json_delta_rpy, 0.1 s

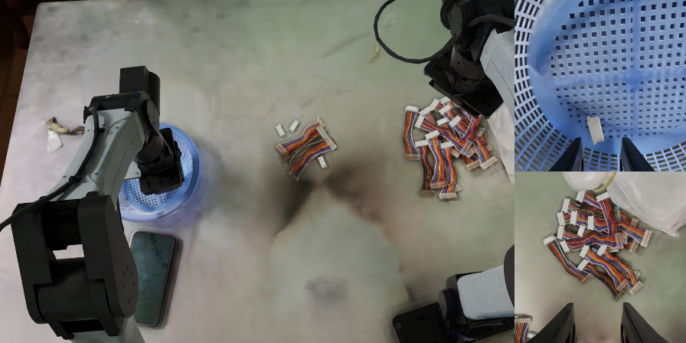R 275 -320 193, 10 -22 -97, -90 -44 1, 31. L 371 138 34, 0 0 -100, 100 -7 0, 26. Camera 2 -2 864, 37 -1 -93, -30 -95 -11

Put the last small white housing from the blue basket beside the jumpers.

{"right": {"grip": 0.32}, "left": {"position": {"x": 0.1, "y": 0.0, "z": -1.7}, "grip": 0.27}}
